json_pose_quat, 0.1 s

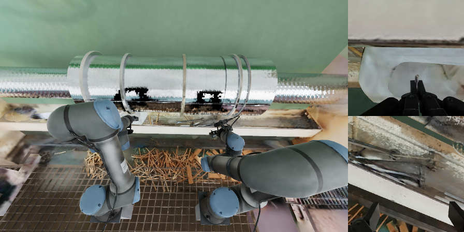R 459 -378 131, 74 0 -67, 28 -91 31, 87. L 592 263 81, 76 -5 -65, 3 100 -5, 3. Camera -103 -60 942, 64 0 -77, 1 -100 2
{"right": {"position": [0.459, -0.378, 0.131], "rotation": [0.087, 0.893, 0.194, 0.396], "gripper": 0.087}, "left": {"position": [0.592, 0.263, 0.081], "rotation": [0.419, 0.002, 0.908, -0.029], "gripper": 0.003}}

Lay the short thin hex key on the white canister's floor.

{"left": {"position": [0.614, 0.277, 0.064], "rotation": [0.410, 0.011, 0.911, -0.037], "gripper": 0.000}}
